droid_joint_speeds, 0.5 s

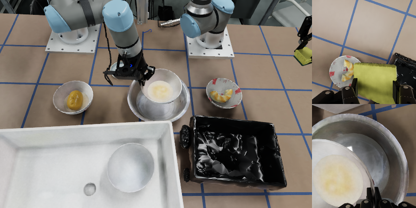R joints 114 -83 113 -127 -79 34, 400 7 152, 1 22 -98, -16 -96 -21, 7. L joints -57 -81 -94 -93 92 -75, 435 506 366, 0 0 -100, 94 35 0, 47. Camera 870 18 798, -50 6 -86, 1 100 6

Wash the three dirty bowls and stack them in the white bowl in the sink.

[0.00, -0.04, -0.06, 0.09, 0.00, 0.00, 1.00, 0.00, 0.00, 0.00, 0.00, 0.00, 0.00, 0.92]
